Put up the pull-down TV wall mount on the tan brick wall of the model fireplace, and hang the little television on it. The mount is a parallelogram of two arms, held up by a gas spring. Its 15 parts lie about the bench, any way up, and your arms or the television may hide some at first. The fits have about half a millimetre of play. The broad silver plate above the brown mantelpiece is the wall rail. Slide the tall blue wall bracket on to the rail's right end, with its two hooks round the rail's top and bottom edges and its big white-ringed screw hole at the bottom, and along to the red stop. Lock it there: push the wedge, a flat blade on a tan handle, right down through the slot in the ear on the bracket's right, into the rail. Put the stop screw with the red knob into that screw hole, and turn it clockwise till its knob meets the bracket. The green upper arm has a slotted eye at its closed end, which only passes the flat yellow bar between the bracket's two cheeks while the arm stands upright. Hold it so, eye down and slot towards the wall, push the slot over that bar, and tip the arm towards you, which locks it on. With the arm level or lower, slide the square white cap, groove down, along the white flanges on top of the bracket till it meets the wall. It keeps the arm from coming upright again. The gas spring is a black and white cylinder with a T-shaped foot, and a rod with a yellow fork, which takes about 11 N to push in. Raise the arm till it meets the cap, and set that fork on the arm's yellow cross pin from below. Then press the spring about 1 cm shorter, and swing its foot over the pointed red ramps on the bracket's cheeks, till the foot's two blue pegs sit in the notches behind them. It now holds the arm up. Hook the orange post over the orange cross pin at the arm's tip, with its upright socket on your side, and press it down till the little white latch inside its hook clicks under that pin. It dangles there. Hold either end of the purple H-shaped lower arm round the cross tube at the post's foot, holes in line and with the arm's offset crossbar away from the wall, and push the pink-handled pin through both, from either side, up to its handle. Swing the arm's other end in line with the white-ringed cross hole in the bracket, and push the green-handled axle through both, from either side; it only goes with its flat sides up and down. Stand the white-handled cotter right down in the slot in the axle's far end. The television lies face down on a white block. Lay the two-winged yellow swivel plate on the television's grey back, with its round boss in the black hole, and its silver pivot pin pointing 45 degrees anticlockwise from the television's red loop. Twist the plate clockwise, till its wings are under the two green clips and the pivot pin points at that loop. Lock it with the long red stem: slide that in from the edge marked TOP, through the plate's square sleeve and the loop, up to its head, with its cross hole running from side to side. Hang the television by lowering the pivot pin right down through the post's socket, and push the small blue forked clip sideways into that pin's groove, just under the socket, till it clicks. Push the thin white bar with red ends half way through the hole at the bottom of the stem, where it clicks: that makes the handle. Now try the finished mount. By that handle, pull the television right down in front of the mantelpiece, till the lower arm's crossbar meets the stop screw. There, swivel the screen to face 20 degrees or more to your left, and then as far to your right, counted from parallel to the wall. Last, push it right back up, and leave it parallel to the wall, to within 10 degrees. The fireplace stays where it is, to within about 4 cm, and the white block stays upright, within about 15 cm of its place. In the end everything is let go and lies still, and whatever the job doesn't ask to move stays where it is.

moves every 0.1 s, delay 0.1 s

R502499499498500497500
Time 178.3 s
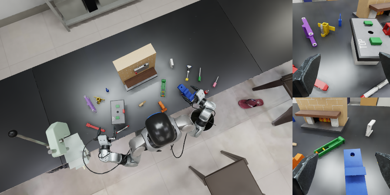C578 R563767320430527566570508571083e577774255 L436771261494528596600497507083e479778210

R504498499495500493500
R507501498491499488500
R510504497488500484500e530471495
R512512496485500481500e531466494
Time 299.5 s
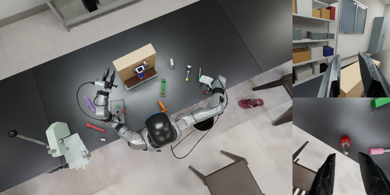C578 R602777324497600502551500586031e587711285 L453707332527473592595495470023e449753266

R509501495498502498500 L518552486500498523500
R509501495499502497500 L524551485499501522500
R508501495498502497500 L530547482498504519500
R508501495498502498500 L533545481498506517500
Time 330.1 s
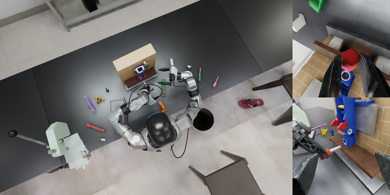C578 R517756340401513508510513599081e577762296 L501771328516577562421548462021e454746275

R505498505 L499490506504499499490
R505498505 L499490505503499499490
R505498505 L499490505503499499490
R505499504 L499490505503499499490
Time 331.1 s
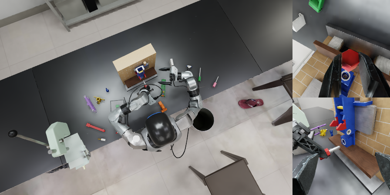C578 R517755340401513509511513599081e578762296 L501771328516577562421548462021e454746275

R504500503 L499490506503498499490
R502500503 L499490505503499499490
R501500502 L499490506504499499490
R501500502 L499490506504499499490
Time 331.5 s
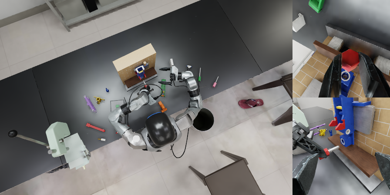C578 R518755341401514510511512599081e578762296 L501771327516577561421547461021e454746275

R501500502 L498490506504499499490
R501500502 L498490506504499499490
R501500502 L498490506503499499490
R501500502 L499490505503499499490
L499490505503498499490
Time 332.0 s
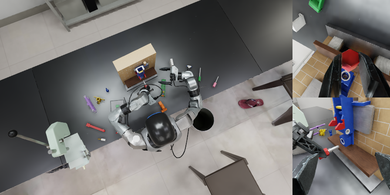C578 R518755341401514510512512599081e578762296 L501771327516577562421547462021e454746275

L499490506504498499490
L499490506504499499490
L499490506504499499490
L499490506504499499490e500497501
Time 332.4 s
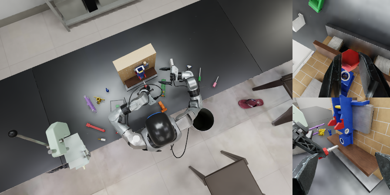C578 R518756341402514510512512599081e578762296 L501771327516577562421548462021e454746275

L497490506503498499490e499497500
L496489507504498499490e499497500
L497489507504498499490e499497500
L497489507504498499490
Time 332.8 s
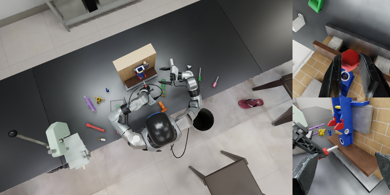C578 R518755341402514510512512599081e578762296 L501771327516577562421547461021e454746275

L498489506504498499490
L498489506504498499490
L498489506504499499490
L498489506503499499490
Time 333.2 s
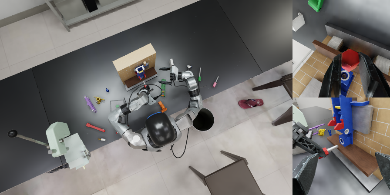C578 R518755341402514510512512599081e578762296 L501771327516577562421548461021e454746275

L498490506503499499490
L499489507503499499490
L499489507504498499490
L499489506504498499490
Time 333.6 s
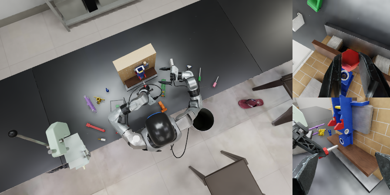C578 R518755341402514510512512599081e578762296 L500771328516577562421547461021e454746275

L499489506504499498490
L499490506504499499490
L499490506504499499490
L499490506503499499490
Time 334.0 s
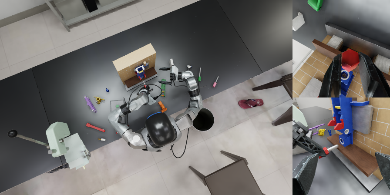C578 R518755341402514510512512599081e578762296 L500771328516577562421548461021e454745275

L499490506503499499490
L499490506503499499490
L499490506504498499490
L499490506504498499490
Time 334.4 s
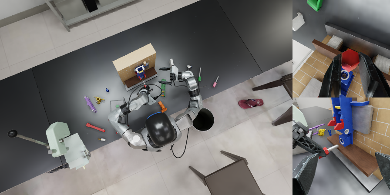C578 R518755341402514510512512599081e578762296 L500771328516577562421547461021e454745275

L500491505503499499490
L500491505503499499490
L500491504503499499490
L499491504503499499490
L499492504503499499490
L499492504503499499490
L499492505503499499490
L499492505503499499490
L499494504
L499495503502499500490
L499495503
L499495503
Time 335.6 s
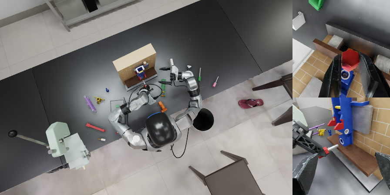C578 R518755341402514510512512599082e578762296 L500770328516577562421548461021e454745275

L499494503
L499494503
L499492504
L499491506503499499490
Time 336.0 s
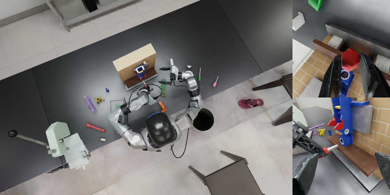C578 R518755341402514510512512599082e578762296 L500770328516577562421548461021e454745275

L499491506503499499490
L499492505503499499490
L500491504503499499490
L499491504503499499490
L499492504503499499490
L500492504503499499490
L499492505503499499490
L499492505503499499490
L499492505503499499490
L499492504503499499490
L499492504503499499490
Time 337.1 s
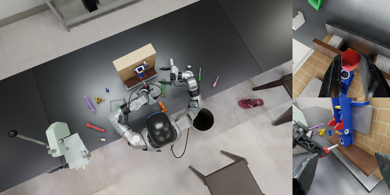C578 R518755341402514510512512599082e578762296 L500770328516577562421548461021e454745275

L499493504
L499494504
L499494504
L499494503
L499494503
L499494503
L499494503
L499494503
L499495503
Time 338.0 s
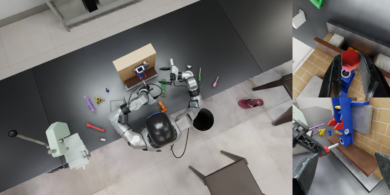C578 R518755341402514510512512599082e578762296 L500769328516576563422549461021e454745275

L499497502
L499498501
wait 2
L499499502500500499490
L498499503500500498490
L498500505
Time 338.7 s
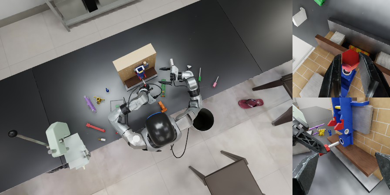C578 R518755341402514511512512599082e578762296 L500768329516575565422550462021e454745275

L498501505
L498501504
L499501503
L499501503
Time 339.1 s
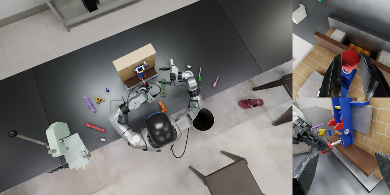C578 R518755341402514511512512599082e578762296 L499768331516574565423551462021e453745275

L498501504
L499501504
L498500504
L498500504
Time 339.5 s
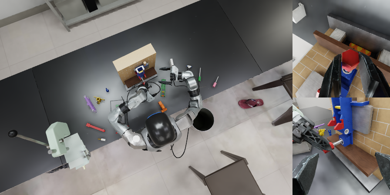C578 R518755341402514511512512599082e578762296 L498768332517575565423551462021e454744275

L498500505
L498500504
L498500504
L499500504
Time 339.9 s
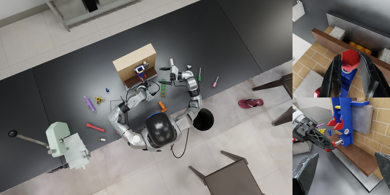C578 R518755341402514511512512599082e578762296 L497768334516574565423551461021e454744275

L498500505
L499500504
L499500504
L498500504
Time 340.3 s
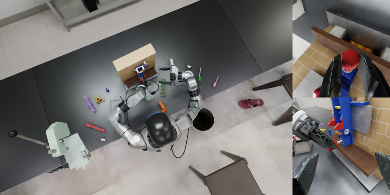C578 R518755341402514511512512599082e578762296 L496768335517574565423551462021e454744275

L498500505
L498500504
L498500504
L498500504
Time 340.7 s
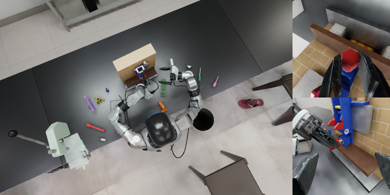C578 R518755341402514511512512599082e578762296 L496768337517574565423551462021e454743275

L498500505
L498500504
L500500500500500500490
hold
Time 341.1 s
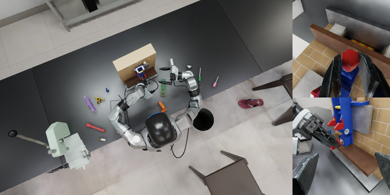C578 R518755341402514511512512599082e578762296 L496768337517575564422550462021e454743276

hold
hold
hold
hold
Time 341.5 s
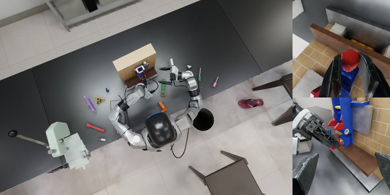C578 R518755341402514511512512599082e578762296 L496768337517575564422550462021e454743276

L500500500
L500500500500500500518
L500500500500500500518
L500501499499501500512
hold
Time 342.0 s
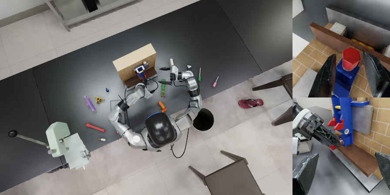C578 R518755341402514511512512599082e578762296 L495768338517574565423551462037e454743276

hold
hold
hold
hold
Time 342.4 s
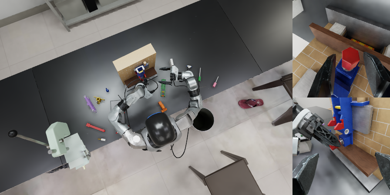C578 R518755341402514511512512599082e578762296 L495768338517575564422550462037e454743276

hold
hold
hold
hold
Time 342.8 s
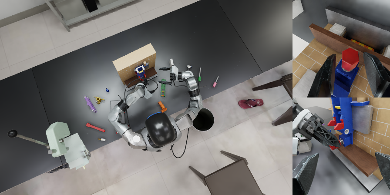C578 R518755341402514511512512599082e578762296 L495768337517575564422550462037e454742275

R499501497505499497500 L499492495
R499502494510499494500 L497485490
R497504491517498490500 L498481483500499497500
R495506489521498487500 L499480479499498494500
R493507488525497485500 L500485476497496486500
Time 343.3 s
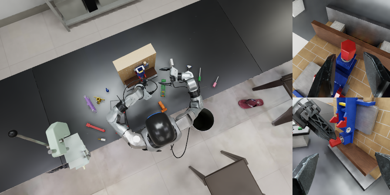C578 R518756339403521512511494599082e580761295 L494762333518575564424552461037e451741272

R492508487527497484500 L499491474495494479500
R492507488529497483460 L498493474494493474500
R492507488529497483460 L497491474494492472500
R491507490528497483471 L497489476494492470540
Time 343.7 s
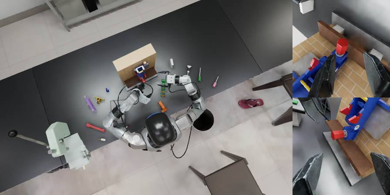C578 R516758335407533517505465593059e582760293 L491760325530573561441565451037e446744266

R491508490528498483490 L497489477493492470540
R491508491528498483500 L496488479493492470531
R492508492528498484500 L494488480493492470512
R492508494528497484500 L493488482494492470500
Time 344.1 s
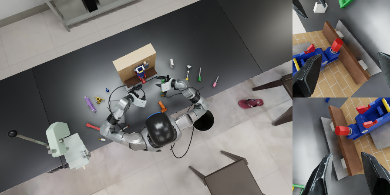C578 R513760332415544528491435576040e585757292 L488757318548565559473575440080e442748255

R492508494527498484500 L492488483494492470500
R491508495527498483500 L491487485494492470500
R490507496528499484500 L490487487493492471500
R491508498528499484500 L489487490493492471500
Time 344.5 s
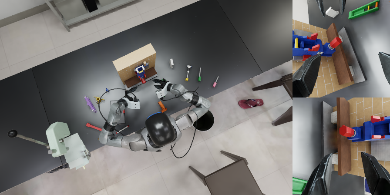C578 R509762330423549540474417549040e585753295 L484754312562550561507573432082e441752245

R491509499528499484500 L487488491493491471500
R491508500528499484500 L487490493494491474500
R492509500528499484500 L488491494494492476500
R492509500528499483500 L490493496495494480500
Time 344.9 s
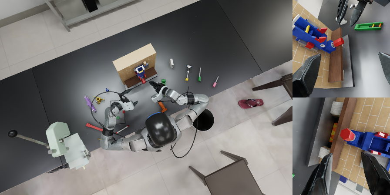C578 R506764330430546555455412518040e582750300 L479751309569533565537560429082e442756238

R491508500528499483500 L490495497495495482500
R491507502528499484500 L492497498496496486500
R491506503529499484500 L494499499496497489500
R491505503527499484500 L496500499497498492500
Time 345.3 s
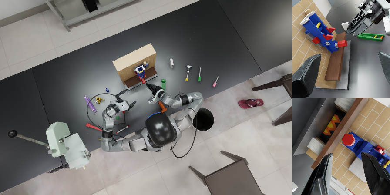C578 R502767330437540567439422489040e575753304 L476748308570522568552549430082e443758235

R490504503526499485500 L497502500497498494500
R491504503522499488500 L499504499497499497500
R491503503520499489500 L500505499497500498500
R491502505516499492500 L501505499
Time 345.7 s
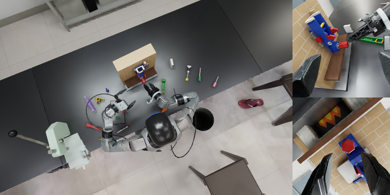C578 R499768332442530576427440467040e570757305 L475747308570519569556545431082e443759235

R490502507513499493500 L501505499
R490503510507499496500 L501505499
R488503512504499499500 L501505499
R490504510 L501505499
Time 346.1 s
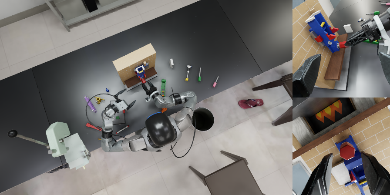C578 R496769335443524579423451459040e567758306 L474747309570519569557544430082e443759235

R493503508 L502504498
R496499504 L502504498
R497498502 L502504499
R497497500 L502504499
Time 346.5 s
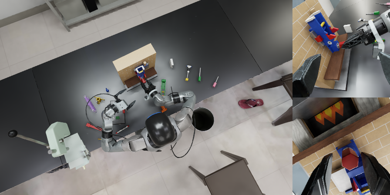C578 R494771338443524579423452459040e565758307 L474748309570519569557544430082e443759235

R497497500 L502504499
R497497499 L502504499
R497497499 L502504499
R497496499 L502504499
R498496499 L501503499
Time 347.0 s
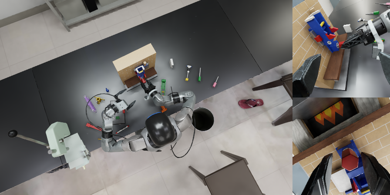C578 R494771338443524579423451459040e565758307 L475748308570519569557544430082e443759235

R498497499 L501502499
R498497499
R498497499
R498497499
R498497499
R499497499500500501495
R499498500500500501495
